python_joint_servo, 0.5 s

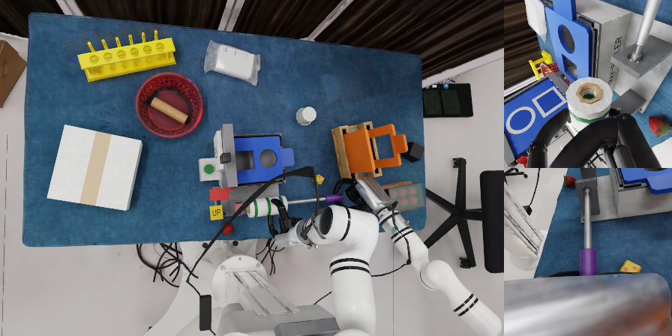R joints 1 -81 42 -102 -42 12 -46, 325 -225 64, -17 76 -63, 98 8 -17, 19, tips -9 99 114, -28 117 144, -26 72 85, -38 80 64, -56 81 57. L joints -152 -101 54 -65 126 67 -17, 304 -9 135, 61 57 -55, -64 -6 -77, 44, tips 25 92 117, 48 134 138, 41 79 83, 54 82 67, 68 86 54. Camera 348 258 949, 6 -25 -97, 0 -97 25
right.servo_j([0.015, -1.419, 0.734, -1.777, -0.736, 0.202, -0.812])
right.gripper.move(0.019)
right.move_thumb(-0.009, 0.099, 0.114)
right.move_index(-0.028, 0.117, 0.144)
right.move_middle(-0.026, 0.072, 0.085)
right.move_ring(-0.038, 0.080, 0.064)
right.move_little(-0.056, 0.081, 0.057)
left.servo_j([-2.645, -1.770, 0.943, -1.131, 2.199, 1.164, -0.291])
left.gripper.move(0.044)
left.move_thumb(0.025, 0.092, 0.117)
left.move_index(0.048, 0.134, 0.138)
left.move_middle(0.041, 0.079, 0.083)
left.move_ring(0.054, 0.082, 0.067)
left.move_little(0.068, 0.086, 0.054)

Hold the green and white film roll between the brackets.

right.gripper.move(0.000)
right.move_thumb(-0.010, 0.099, 0.115)
right.move_index(-0.028, 0.116, 0.144)
left.servo_j([-2.592, -1.882, 0.921, -1.063, 2.179, 1.098, -0.288])
left.gripper.move(0.020)
